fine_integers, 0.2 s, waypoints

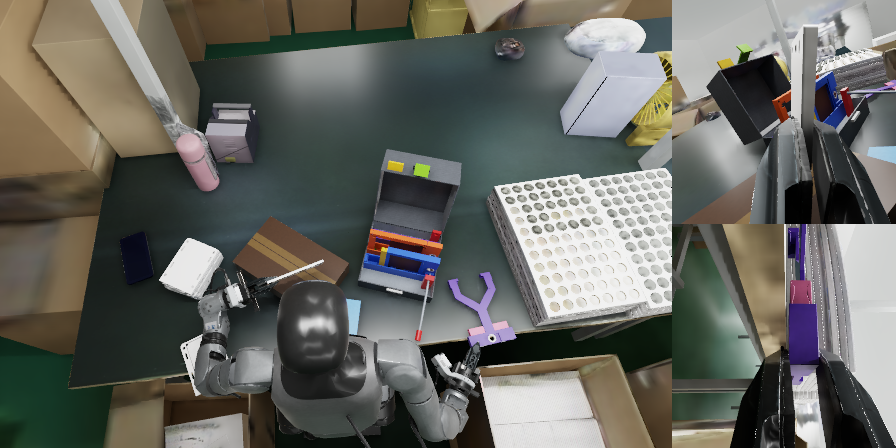R 76 -387 7, 85 -53 0, -1 -1 100, 14. L 231 130 166, 24 -94 25, -88 -32 -34, 6. Camera -131 -30 1120, 47 0 -88, -5 -100 -2
7619,-38693,718,14241,7835,7982,1363,23056,12963,16615,10560,-11748,18059,558

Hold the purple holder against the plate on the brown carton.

6984,-38711,721,14257,7855,7951,0,23077,12975,16632,10554,-11747,18053,0
